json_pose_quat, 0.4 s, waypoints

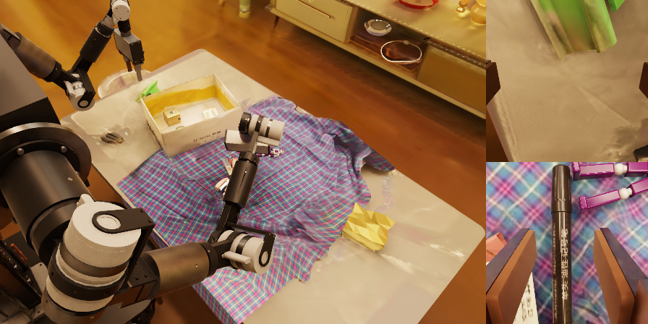R 601 -108 53, 33 30 -90, 69 -73 1, 29. L 480 461 132, -4 -2 -100, 0 -100 2, 74. Camera 12 -788 1014, 42 52 -75, 77 -63 0
{"right": {"position": [0.601, -0.108, 0.053], "rotation": [0.080, -0.905, -0.360, -0.213], "gripper": 0.029}, "left": {"position": [0.480, 0.461, 0.132], "rotation": [0.008, 1.000, -0.001, -0.018], "gripper": 0.074}}

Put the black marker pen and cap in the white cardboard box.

{"right": {"position": [0.604, -0.104, 0.017], "rotation": [0.079, -0.905, -0.361, -0.211], "gripper": 0.028}}
